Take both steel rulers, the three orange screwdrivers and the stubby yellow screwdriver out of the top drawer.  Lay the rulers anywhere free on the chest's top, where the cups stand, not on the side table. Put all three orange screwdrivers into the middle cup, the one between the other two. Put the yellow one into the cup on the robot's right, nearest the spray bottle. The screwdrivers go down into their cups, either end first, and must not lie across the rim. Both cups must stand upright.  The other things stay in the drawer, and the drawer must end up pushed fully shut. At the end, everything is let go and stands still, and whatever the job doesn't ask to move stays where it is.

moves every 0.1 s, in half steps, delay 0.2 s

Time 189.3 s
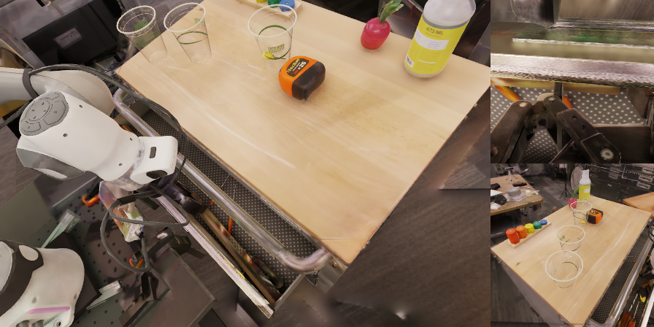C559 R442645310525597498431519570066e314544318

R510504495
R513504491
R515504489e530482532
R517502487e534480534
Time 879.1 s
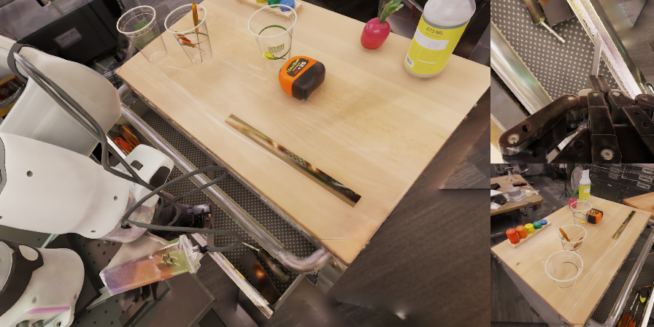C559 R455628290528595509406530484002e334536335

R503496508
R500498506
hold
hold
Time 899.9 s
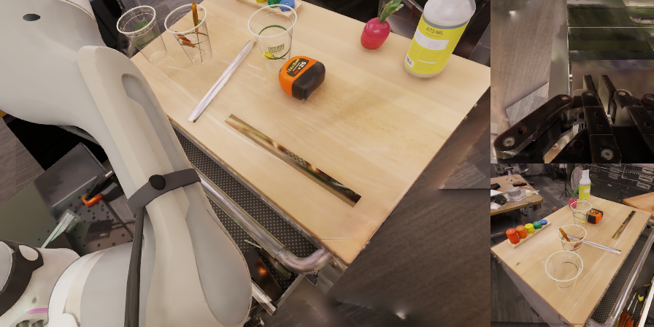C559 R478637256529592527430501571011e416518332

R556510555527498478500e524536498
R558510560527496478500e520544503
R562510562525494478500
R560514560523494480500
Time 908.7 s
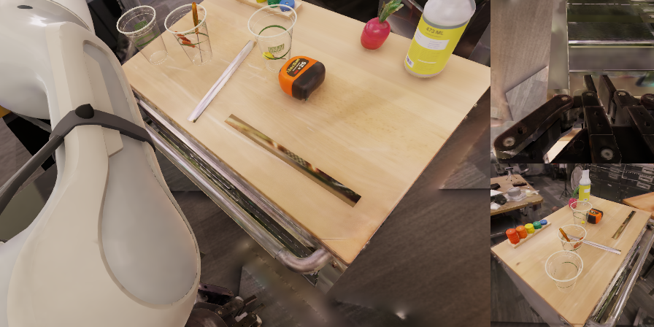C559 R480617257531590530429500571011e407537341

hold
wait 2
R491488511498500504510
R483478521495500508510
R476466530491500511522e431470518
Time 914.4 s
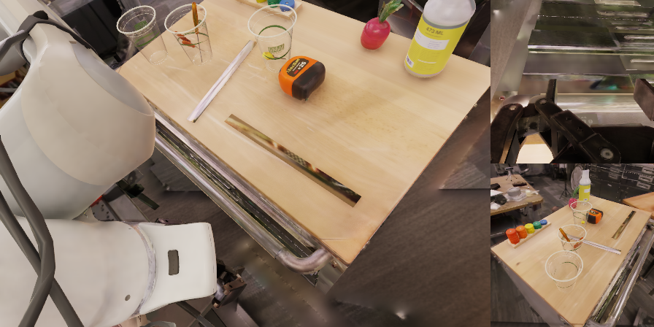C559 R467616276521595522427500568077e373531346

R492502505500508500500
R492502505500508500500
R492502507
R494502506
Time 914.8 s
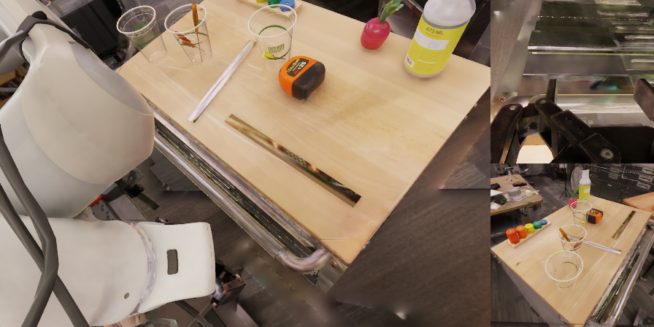C559 R467616276521595522428500569077e372530346

R496500502
hold
hold
R504498496
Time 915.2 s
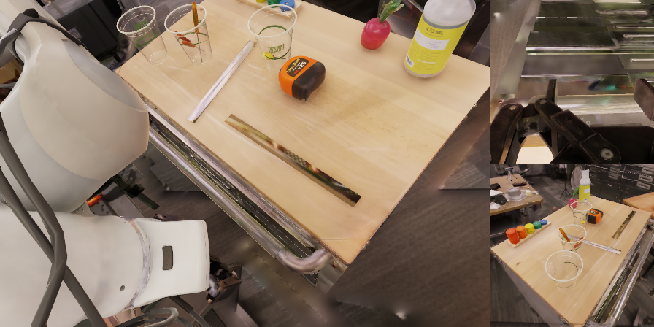C559 R466616277522595522429500571077e369527345

R504498498
R504498498
R504498498
R504498498
R504498498
R504498498
R504498498
R504498498
R504498498
R504498498
R504498498
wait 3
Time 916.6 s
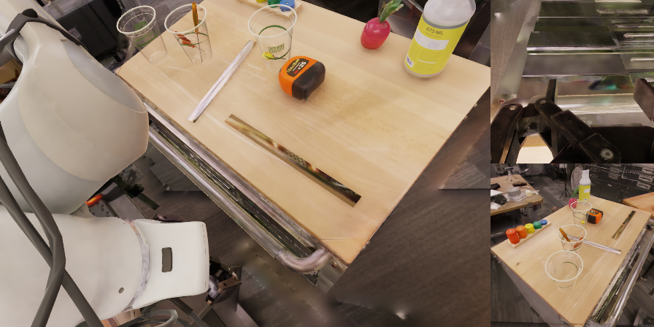C559 R466616277522595522430500571077e370527345

hold
hold
R496502502
R496502502
R496502502
R496502502
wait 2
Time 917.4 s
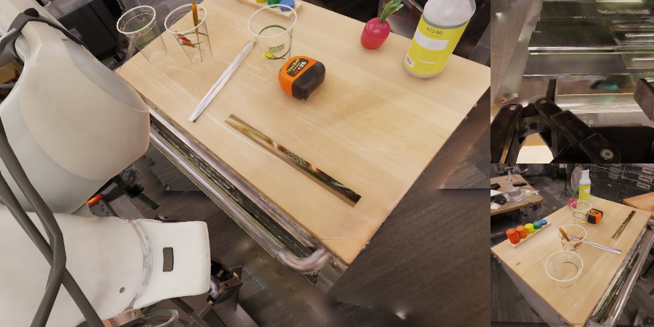C559 R466616276522595521430500571077e370527345

hold
hold
hold
hold
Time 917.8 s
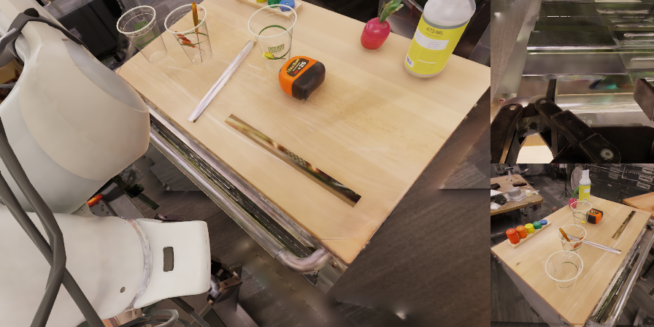C559 R466616277522595522430500571077e370527345

hold
hold
hold
hold
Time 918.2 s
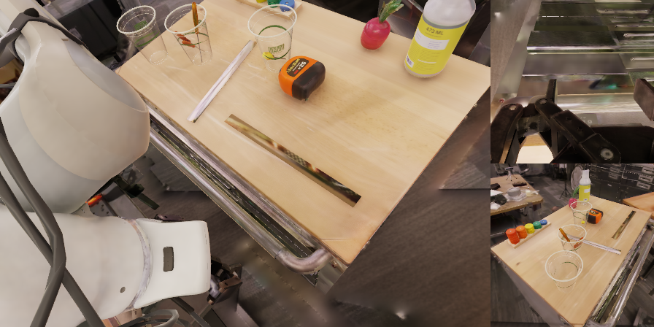C559 R466616277522595522430500571077e370527345

hold
hold
hold
hold
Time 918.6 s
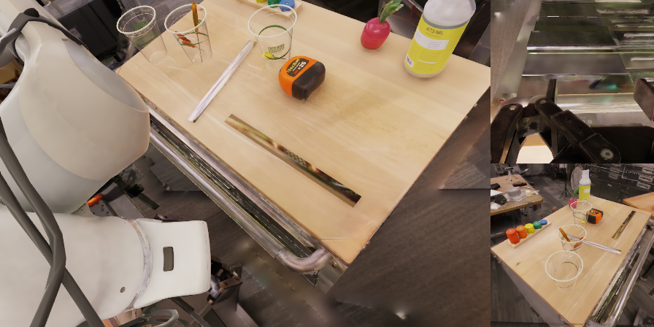C559 R466616277522595522429500571077e370527345

done
